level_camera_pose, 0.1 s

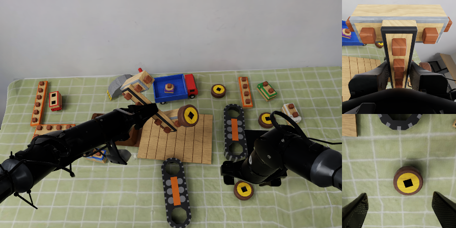R 152 628 198, -7 100 3, 100 7 -4, 77. L -79 489 324, 74 32 60, 60 -72 -35, 31. Camera 711, -4 84 54, 100 5 0
R538657299493600503600507496077 L480622331574532560560428465031

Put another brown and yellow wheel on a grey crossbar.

R540660298498600501600502500078 L480622331574532560560428465018
